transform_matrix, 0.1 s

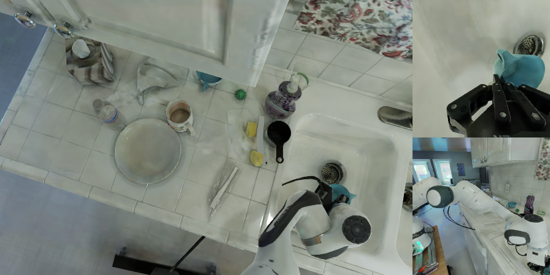R 561 -604 106, 17 -19 -97, 90 -37 23, 4. Camera 489 -162 1191, 22 4 -97, 19 -98 0
matrix: 0.408 0.897 0.171 0.561 0.906 -0.375 -0.195 -0.604 -0.110 0.234 -0.966 0.106; gripper: 0.004

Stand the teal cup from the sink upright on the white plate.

matrix: 0.410 0.896 0.173 0.561 0.906 -0.377 -0.193 -0.605 -0.108 0.235 -0.966 0.105; gripper: 0.000
